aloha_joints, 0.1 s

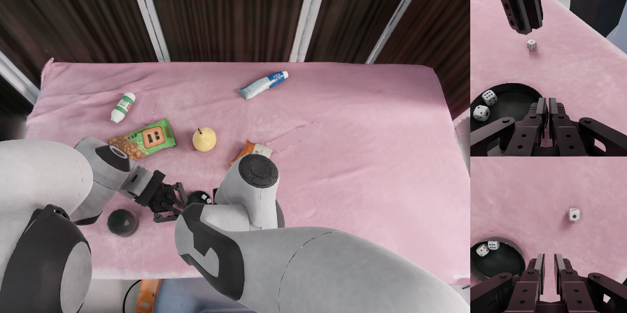R joints 18 8 15 -148 34 157 28, 374 9 76, -6 26 -96, -95 -32 -2, 11. L joints -12 33 13 -126 -55 106 119, 399 103 27, -41 -72 -56, -87 49 0, 4. Camera 232 -37 851, 38 0 -93, -3 -100 -1
[-0.206, 0.573, 0.234, -2.199, -0.967, 1.856, 2.069, 0.05, 0.310, 0.134, 0.257, -2.580, 0.586, 2.734, 0.485, 0.13]

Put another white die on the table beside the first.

[-0.206, 0.573, 0.234, -2.199, -0.967, 1.856, 2.069, 0.00, 0.187, 0.336, 0.278, -2.345, 0.875, 2.603, 0.202, 0.01]
